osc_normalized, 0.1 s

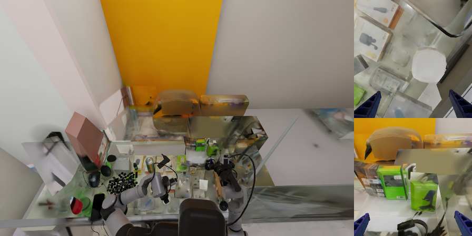R 536 -222 240, 94 13 -31, 13 -99 -1, 103. L 314 158 93, 15 -10 -98, -79 -61 -6, 85. Camera -43 59 1227, 70 3 -71, 6 -100 2

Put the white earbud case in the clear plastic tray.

[0.000, 0.000, 0.000, 0.000, 0.000, 0.000, -1.00, -0.010, -0.053, -0.025, 0.026, 0.056, -0.040, -0.63]
